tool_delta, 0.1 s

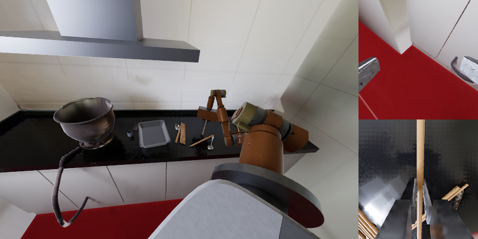R 261 617 788, 1 100 0, 95 -1 -32, 5. L -747 770 36, -54 65 53, 68 -3 73, 84. Base. Head -47 38. Camera 681, 4 59 81, 100 -7 0

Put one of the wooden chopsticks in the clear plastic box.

R486478488500500500496 L500500500 B500500499
